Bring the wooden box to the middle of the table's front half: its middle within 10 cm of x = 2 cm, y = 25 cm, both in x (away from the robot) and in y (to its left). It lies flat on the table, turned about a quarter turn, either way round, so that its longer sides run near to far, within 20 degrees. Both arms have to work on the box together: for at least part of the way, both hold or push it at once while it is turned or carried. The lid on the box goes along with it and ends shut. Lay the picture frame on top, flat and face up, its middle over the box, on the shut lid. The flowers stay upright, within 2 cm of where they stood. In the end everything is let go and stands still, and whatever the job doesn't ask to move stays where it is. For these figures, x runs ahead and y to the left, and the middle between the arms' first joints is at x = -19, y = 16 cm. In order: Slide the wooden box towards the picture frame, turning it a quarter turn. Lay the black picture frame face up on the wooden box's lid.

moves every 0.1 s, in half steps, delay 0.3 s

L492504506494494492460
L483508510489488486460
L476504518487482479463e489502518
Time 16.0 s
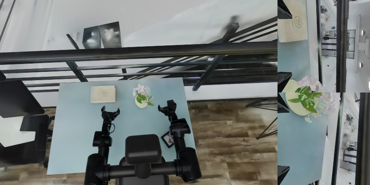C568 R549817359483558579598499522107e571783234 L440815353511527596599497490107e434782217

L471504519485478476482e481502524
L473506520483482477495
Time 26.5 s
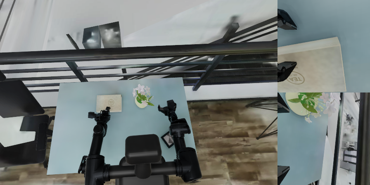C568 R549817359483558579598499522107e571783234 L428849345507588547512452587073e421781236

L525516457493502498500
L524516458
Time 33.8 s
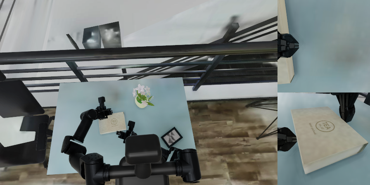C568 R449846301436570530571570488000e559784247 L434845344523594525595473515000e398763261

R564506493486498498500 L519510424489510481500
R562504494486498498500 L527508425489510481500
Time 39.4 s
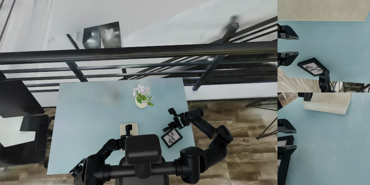C568 R552840304443578473570563533029e615748270 L511835282568572510572431510029e413777224

R550504503500490500500 L558516494
R565504507500490497500 L575514484
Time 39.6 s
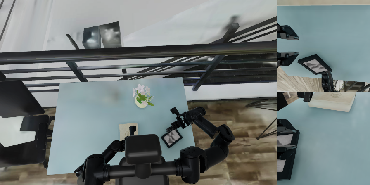C568 R556840304445578471570562535029e616747271 L516836280569572509571430511029e416779224

R539500506502494499500 L544508490
R538504504502494499500 L542508494499500498500
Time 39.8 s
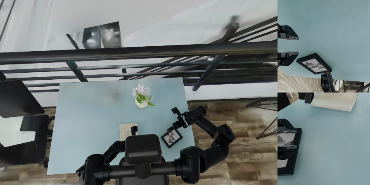C568 R562840304446578469568563538029e617745271 L522837280569571510570430511029e421780224

R542506504500494500500 L551514495
R548506504500496500500 L557510490500500497500
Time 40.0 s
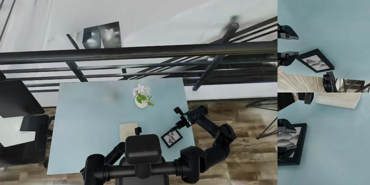C568 R566841305447578468568562539029e618744271 L527838278570571510570429511029e425782224

R539506506502496499500 L545508494
R527504503 L528508497
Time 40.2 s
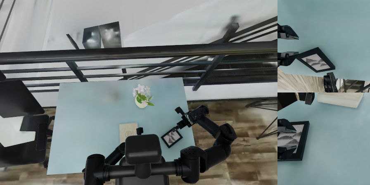C568 R570841305447578466566563541029e618743271 L532840278570571510570429511029e428783224

R520502503500498500500 L523504498
R520502503 L520506497500498500500
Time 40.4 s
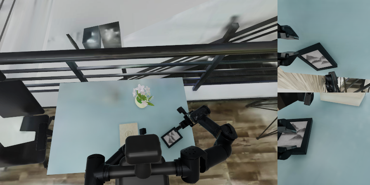C568 R574842305448578466566562542029e619742271 L537841277570570510569429511029e432783224

R518502504500498500500 L522504496e500502517
R515502504 L518506497e495502521
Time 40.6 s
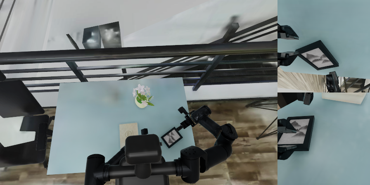C568 R576842305448578465565563543029e619742271 L539841277570570510569429511029e434784224

R514502502502498499500 L513506498
R514502502 L513504498
